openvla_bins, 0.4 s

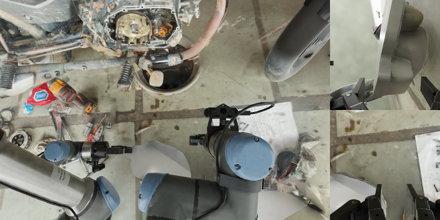R 135 91 633, -4 3 100, 100 1 4, 36. L -142 178 858, 100 1 2, -2 13 99, 77. Camera 944, -10 -28 -95

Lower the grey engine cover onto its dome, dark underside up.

128 128 128 128 128 128 103 83 122 108 128 128 128 242
